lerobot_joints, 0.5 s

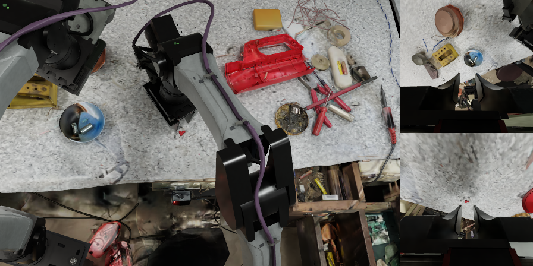R joints 40 131 111 -66 0 -13, 333 37 40, 6 5 -100, 79 -61 1, 30. L joints 1 82 78 -65 -1 13, 285 243 177, 36 2 -93, -19 -98 -9, 40. Camera -2 -3 843, 37 -1 -93, 28 -95 13
{"right_j1.pos": 39.7, "right_j2.pos": 130.6, "right_j3.pos": 110.6, "right_j4.pos": -65.6, "right_j5.pos": -0.2, "right_j6.pos": -12.9, "right_grip.pos": 34, "left_j1.pos": 0.6, "left_j2.pos": 81.9, "left_j3.pos": 77.8, "left_j4.pos": -65.1, "left_j5.pos": -0.7, "left_j6.pos": 12.9, "left_grip.pos": 46}

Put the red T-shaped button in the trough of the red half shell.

{"right_j1.pos": 39.7, "right_j2.pos": 132.3, "right_j3.pos": 110.1, "right_j4.pos": -66.6, "right_j5.pos": 0.2, "right_j6.pos": -13.1, "right_grip.pos": 35, "left_j1.pos": 0.6, "left_j2.pos": 81.9, "left_j3.pos": 77.9, "left_j4.pos": -65.1, "left_j5.pos": -0.7, "left_j6.pos": 12.9, "left_grip.pos": 46}
